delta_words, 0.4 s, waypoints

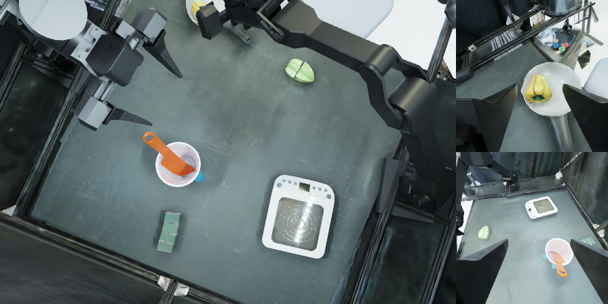R -105 463 125, 67 63 -40, -52 2 -85, 86. L -31 684 412, -64 59 50, 73 27 63, 62. Camera 774, 0 100 8, 100 0 0

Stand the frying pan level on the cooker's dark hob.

R right 0 L right 7 up 7 near 3 tipright 2 close 1
